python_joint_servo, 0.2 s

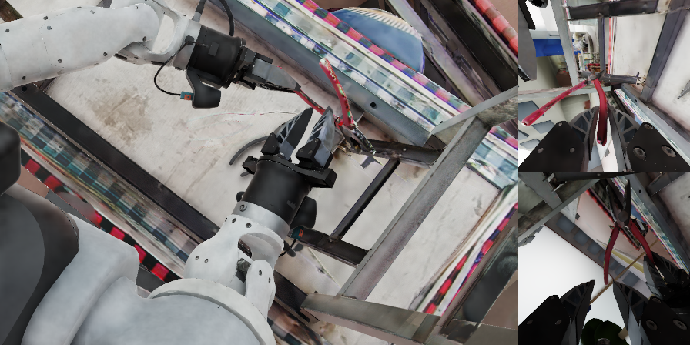R joints -133 -82 80 -117 140 0 18, 347 -161 872, 100 0 -9, -6 76 -65, 29. L joints 66 -70 -38 -64 89 -39 20, 409 -101 771, 19 -93 -31, 8 32 -94, 13. Camera 51 -234 1721, 22 11 -97, 47 -88 0
right.servo_j([-2.320, -1.424, 1.390, -2.050, 2.447, 0.005, 0.306])
right.gripper.move(0.029)
left.servo_j([1.149, -1.224, -0.662, -1.115, 1.555, -0.677, 0.342])
left.gripper.move(0.013)

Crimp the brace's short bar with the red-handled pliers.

right.servo_j([-2.436, -1.414, 1.371, -2.100, 2.416, 0.032, 0.360])
right.gripper.move(0.030)
left.servo_j([1.194, -1.195, -0.716, -1.173, 1.442, -0.721, 0.234])
left.gripper.move(0.000)
